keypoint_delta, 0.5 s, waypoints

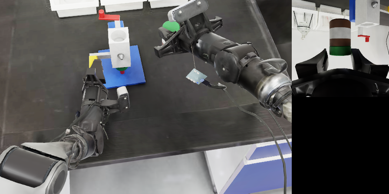R 61 554 535, -47 40 78, -86 0 -52, 40. L -128 693 527, 4 0 100, 0 -100 0, 19. Camera 819, 0 85 53, 100 0 0

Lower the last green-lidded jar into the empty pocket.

R500500500466500479534500520 L485500509508502500507493500
